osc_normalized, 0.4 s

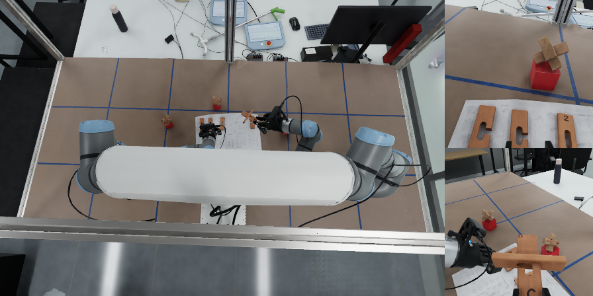R 400 -166 312, 38 71 -60, 87 -50 -4, 27. L 452 95 68, 75 0 -66, 10 -99 11, 38. Camera -181 -4 1635, 30 1 -95, 3 -100 -1

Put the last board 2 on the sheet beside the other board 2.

[0.004, 0.002, 0.002, 0.000, 0.000, 0.000, 0.99, -0.003, -0.304, 0.224, -0.540, 0.170, -0.072, 0.12]
